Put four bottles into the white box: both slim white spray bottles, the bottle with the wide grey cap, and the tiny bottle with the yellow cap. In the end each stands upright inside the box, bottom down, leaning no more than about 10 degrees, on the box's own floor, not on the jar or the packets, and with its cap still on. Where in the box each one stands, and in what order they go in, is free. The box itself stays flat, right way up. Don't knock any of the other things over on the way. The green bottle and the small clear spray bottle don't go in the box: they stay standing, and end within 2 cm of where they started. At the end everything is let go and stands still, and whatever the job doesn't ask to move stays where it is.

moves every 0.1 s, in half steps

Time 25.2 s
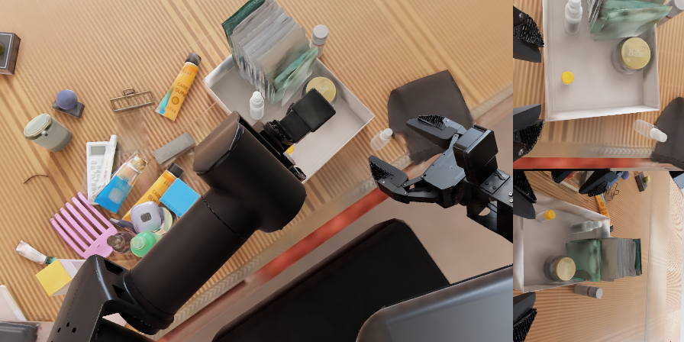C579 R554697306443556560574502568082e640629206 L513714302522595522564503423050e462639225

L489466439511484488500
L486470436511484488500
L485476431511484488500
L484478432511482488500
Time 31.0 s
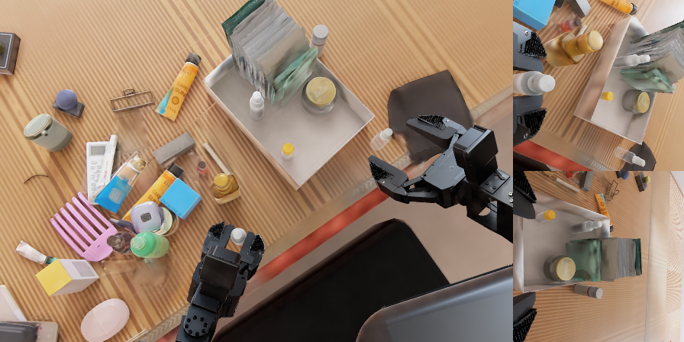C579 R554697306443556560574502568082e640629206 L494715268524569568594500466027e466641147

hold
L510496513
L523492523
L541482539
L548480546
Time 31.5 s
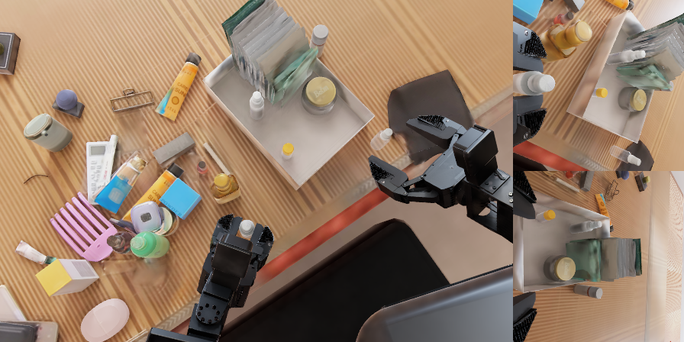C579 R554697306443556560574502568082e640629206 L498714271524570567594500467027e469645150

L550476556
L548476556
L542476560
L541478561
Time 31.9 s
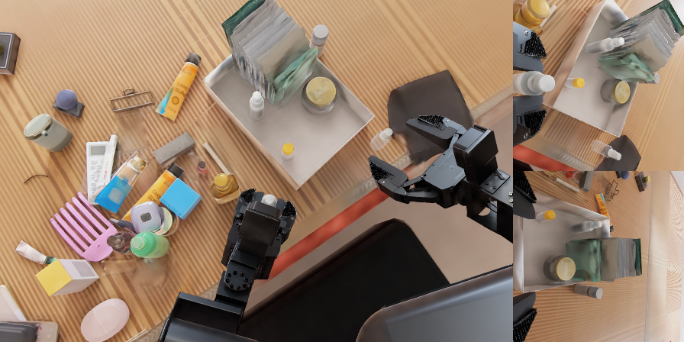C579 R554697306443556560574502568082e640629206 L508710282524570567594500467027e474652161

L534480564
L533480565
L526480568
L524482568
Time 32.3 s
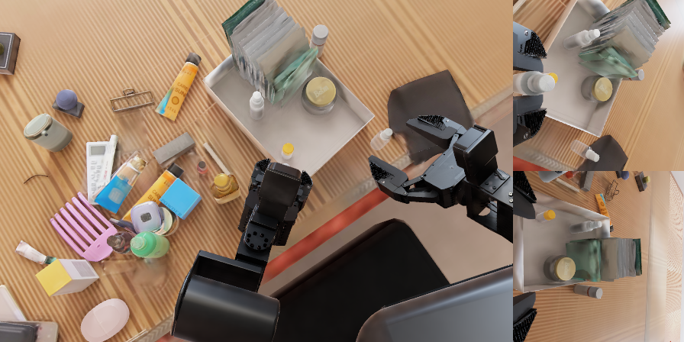C579 R554697306443556560574502568082e640629206 L515707295524570568594500466027e479658175

L517484571
L516484572
L513486572
L513490572
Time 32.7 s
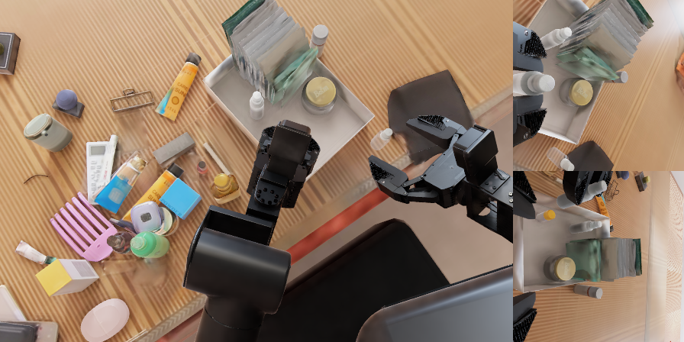C579 R554697306443556560574502568082e640629206 L518704309524569568594500467027e482660190

L510504570
L510516566
L508540552
L507556538e492492534
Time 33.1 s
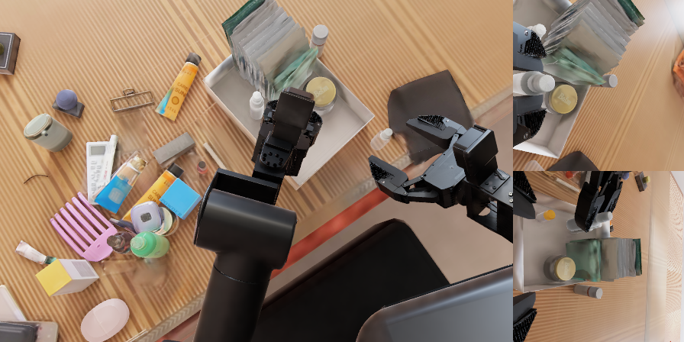C579 R554697306443556560574502568082e640629206 L520709323524569568594500467027e485659202

L502570517e485492519
L498568506
L498546499
L500538497
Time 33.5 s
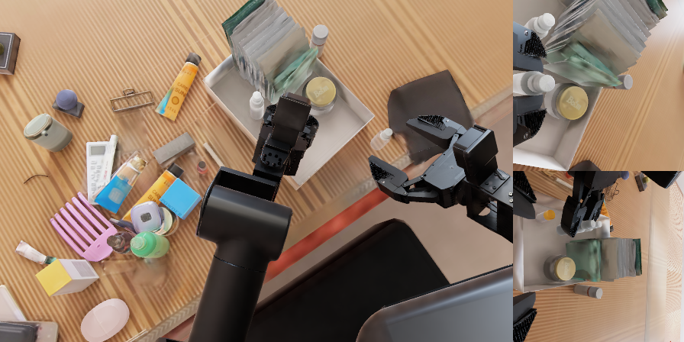C579 R554697306443556560574502568082e640629206 L520719324524570568594500467027e483658204

L503536500
L502540497e488494509
L504532498e484494511
L497518500
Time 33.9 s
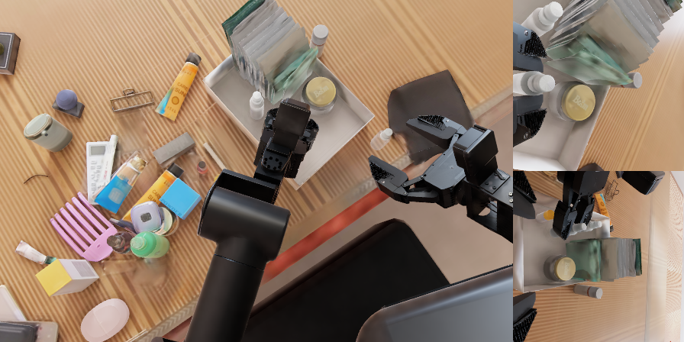C579 R554697306443556560574502568082e640629206 L520726325524569568594500466027e482658205

L498514499
L498516499
L498518499
L501516498e487494510
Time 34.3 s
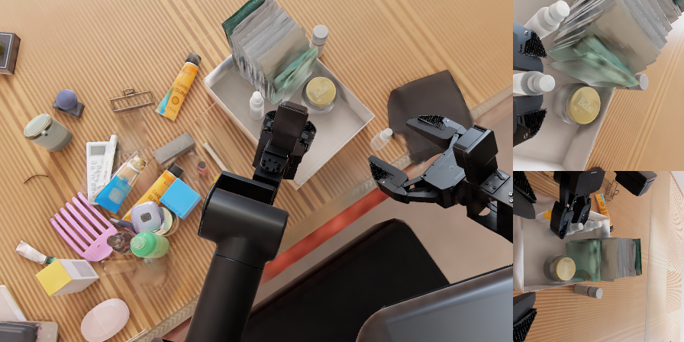C579 R554697306443556560574502568082e640629206 L520729324524569568594500467027e482658205

L503514500e484494511
L497516500
L497514500
L498506499
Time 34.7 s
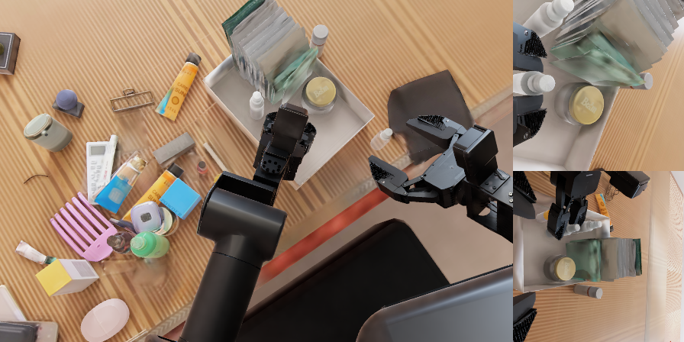C579 R554697306443556560574502568082e640629206 L520732325524569568594500467027e481657206

hold
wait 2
L500502500500500500516
L500502500500500500516
L500502500500500500514
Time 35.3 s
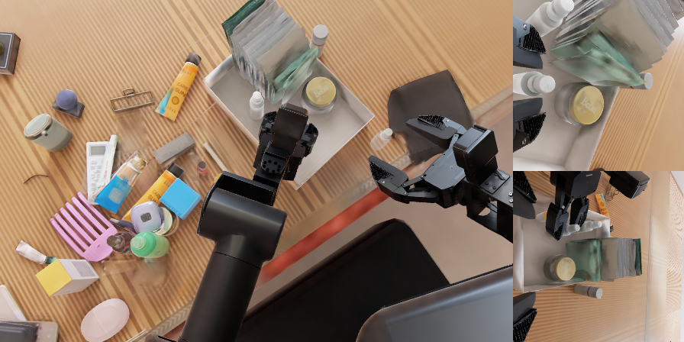C579 R554697306443556560574502568082e640629206 L520732325524569568594500467037e481657206

L500500500500500500507
hold
hold
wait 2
R498502516500498497500 L496490489
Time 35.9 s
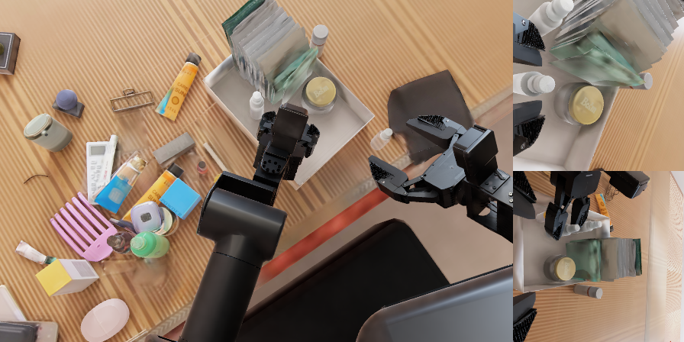C579 R554698307444557560574502568082e641630208 L520731324524569568594500466042e480657205

R495504534500496497500 L491480478
R489500554502484491500e532538590 L487468465
R490502563501474483500e544542624 L483460457
R493500565503472480464 L481450455
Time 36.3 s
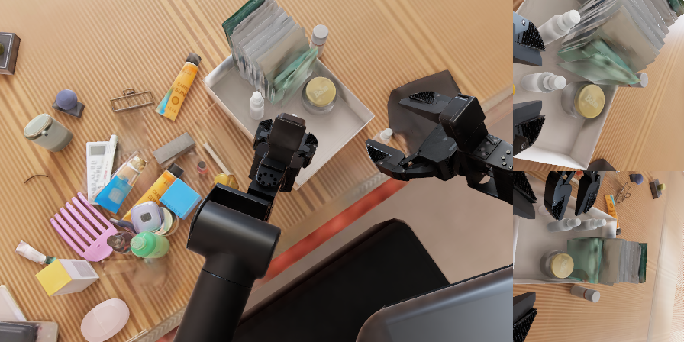C579 R552699316441563551564497577081e645636224 L518724317524569568594500466042e475657199

R489498557501474483464 L481448455e465492461
R493500542500480487468 L486458469e472492474
R493498545501480486481 L487458468
R490504543498476483495 L486450462
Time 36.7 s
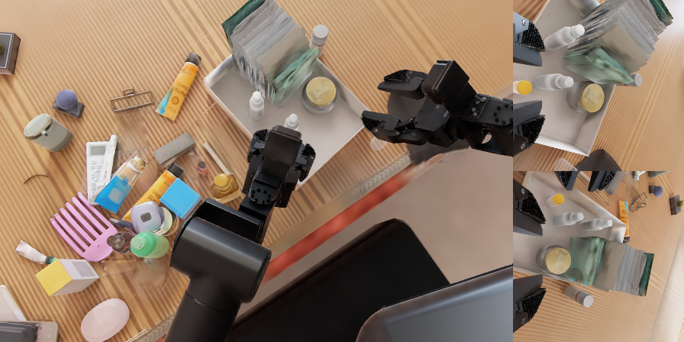C579 R551699325441570541549491587048e647640243 L516714310524569568594500466042e470656192

R491498541501480488500 L486458469
R490502543501478486500 L485466463
R486508548497470480500 L482468451
R484502563500468477500 L482478451
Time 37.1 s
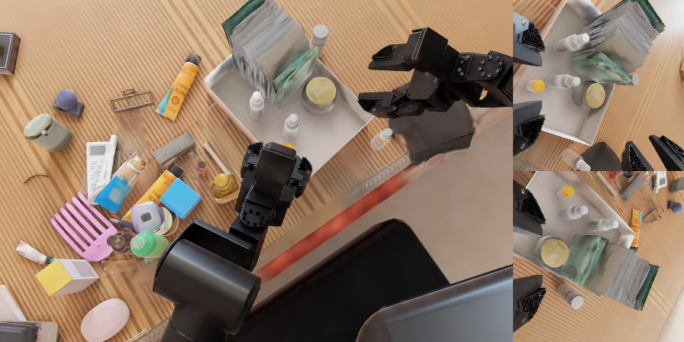C579 R548700334443577529530487595048e647638266 L513707301524569568594500466042e466654184

R486502562500468477500 L483486457
R484504558499468479500 L489496474
R485504559500470477500 L493500492
R482504559500468477500
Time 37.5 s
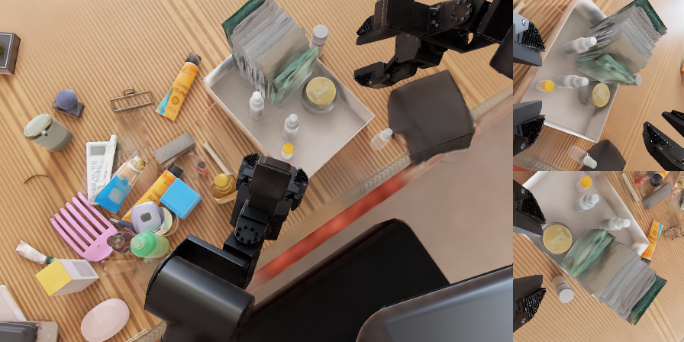C579 R545701345451586515505486599048e641631289 L511706297524569568594500466042e464653180

R481504558499468479500
R484506561499468479500
R482506559500468477500
R482512559500470477500
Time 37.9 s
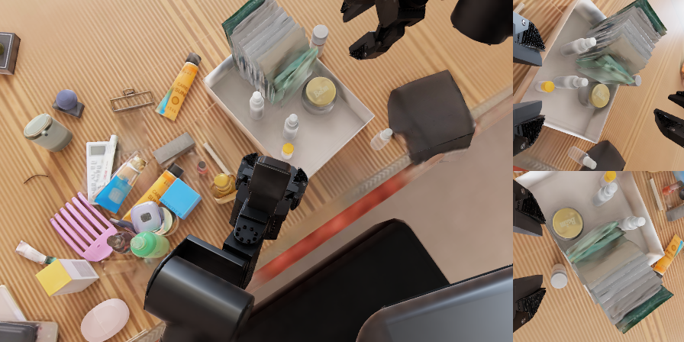C579 R542702356463593503478488597048e629626304 L511706297524569568594500466042e464653180

R479516554499468479500
R483524552499468479500
R485528549499470479500
R493520530498484486500
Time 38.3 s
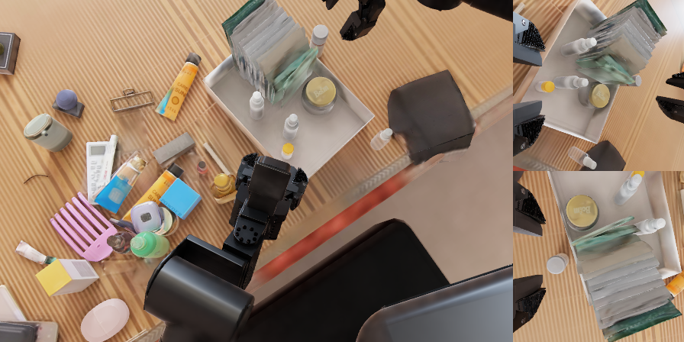C579 R537707365477597495456494590048e613625311 L511706297524569568594500466042e464653180

R497522523498488489500
R497528520500484487500
R493530515498484489500
R498522513499490492500
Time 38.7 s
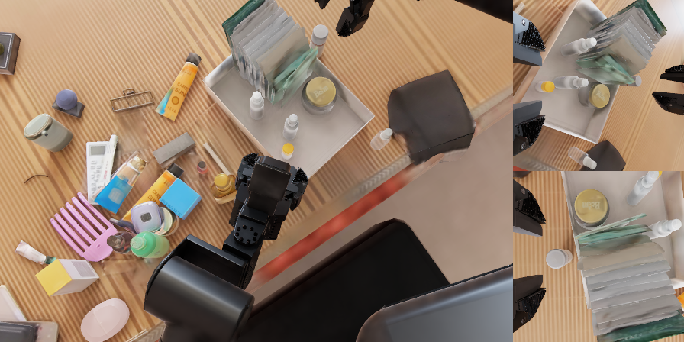C579 R536712368485599493447498585048e604625314 L511706297524569568594500466042e464653180

R503518510499496494500
R501516506500496497500
R500516503
R499516502501498498500
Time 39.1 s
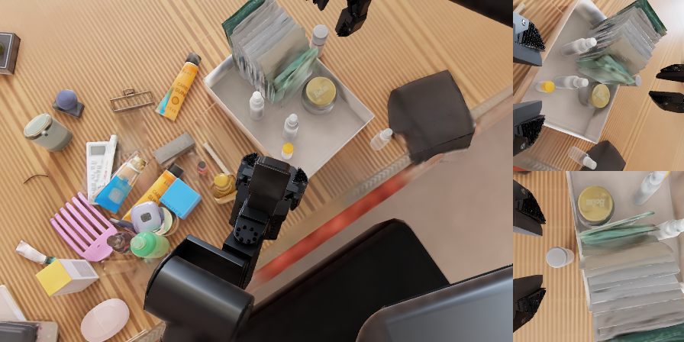C579 R536715369487599492445500583048e600625314 L511706297524569568594500466042e464653180

R499516502
R499516502500498497500
R500510503
R499504502
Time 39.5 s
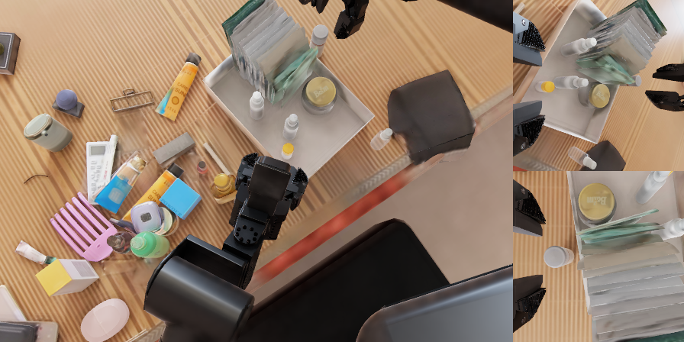C579 R536717369489599492444500583048e598626314 L511706297524569568594500466042e464653180

hold
hold
hold
R496514499
R492530497
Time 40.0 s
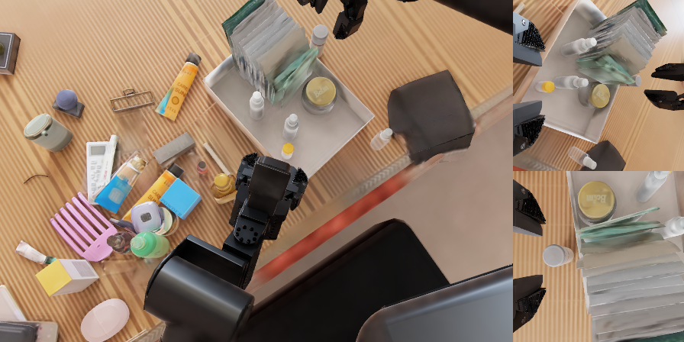C579 R535719370488599492444500583048e596626313 L511706297524569568594500466042e464653180

R492550494
R495564494
R498564493
R501560496
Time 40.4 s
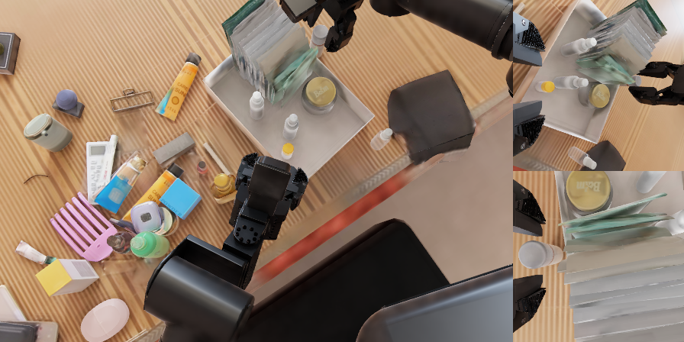C579 R533731368488599492443500582048e587629311 L511706297524569568594500466042e464653180

R503540500
R506524499
R505510504500500500460
R502504501500500500460
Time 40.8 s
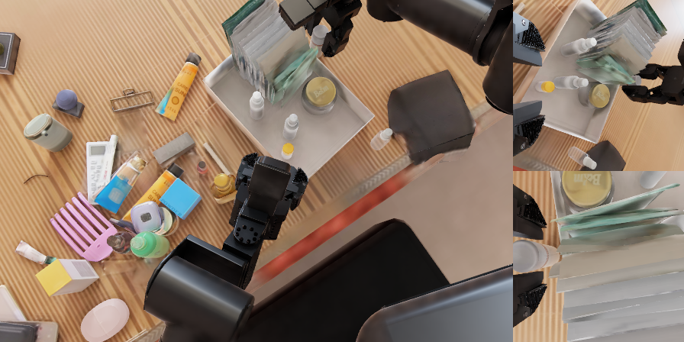C579 R533735368488599492443500582039e581630310 L511706297524569568594500466042e464653180

R502500501500500500461
R502500501500500500470
R500500500500500500469
R500500500500500500469
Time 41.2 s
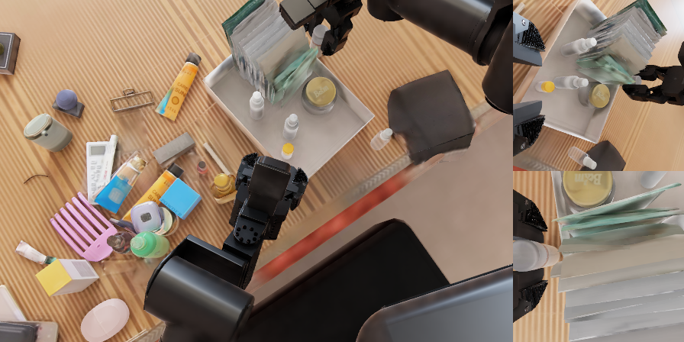C579 R533735368488599492443500582031e582629310 L511706297524569568594500466042e464653180

R502486501
R504470501
R509438502
R508412499
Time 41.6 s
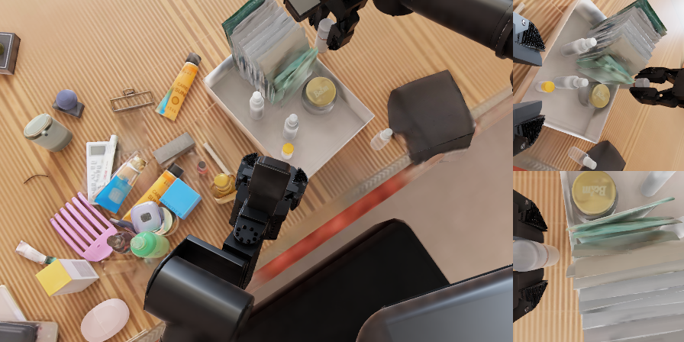C579 R536727368490599491444501583031e591628312 L511706297524569568594500466042e464653180

R506396502
R504392501
R504414501
R502434501
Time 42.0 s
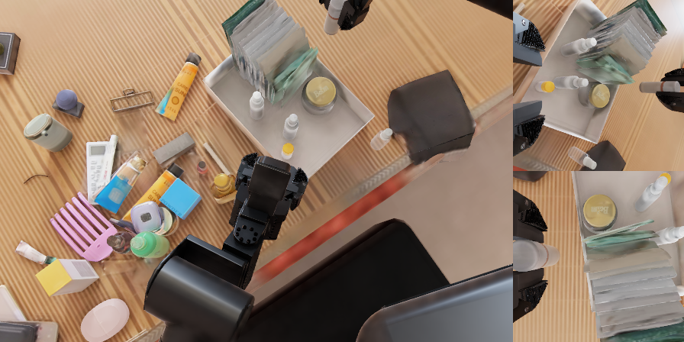C579 R538708369489599491443501582031e603624314 L511706297524569568594500466042e464653180

R498466499
R497488500
hold
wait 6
R504482495
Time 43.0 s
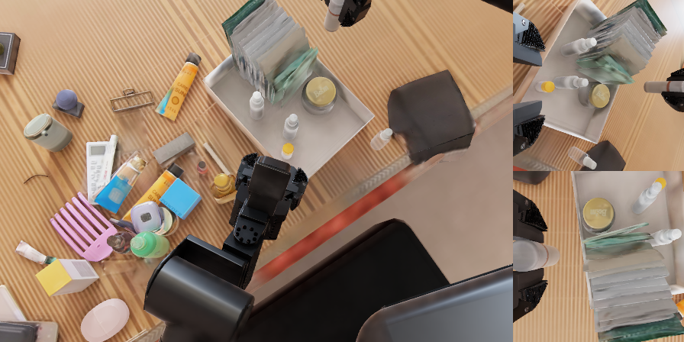C579 R538705368489599491443501582031e605623314 L511706297524569568594500467042e464653180

R503468490
R506464469502502501490
R508470446
R510486430
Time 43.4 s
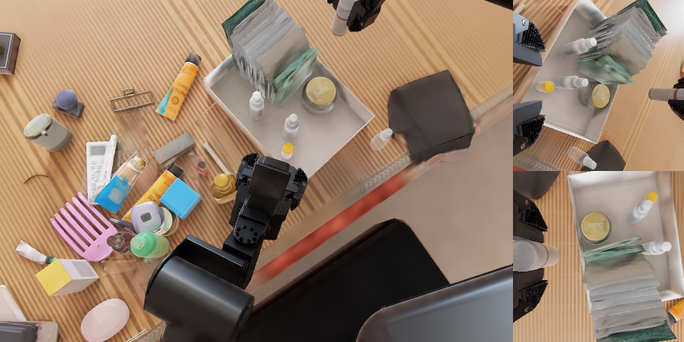C579 R540699361488599492445500584031e613622313 L511706297524569568594500467042e464653180

R508498426500500500490
R511508426
R512510428
R513514430500500500490
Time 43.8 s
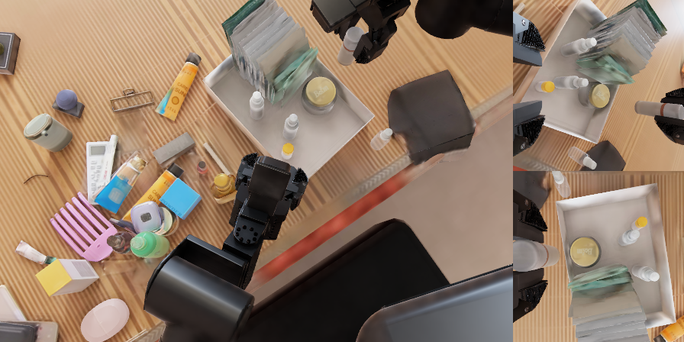C579 R543700346489599492446501584031e621623310 L511706297524569568594500467042e464653180

R513516430
R509518429500502500490
R505518431
R495522431
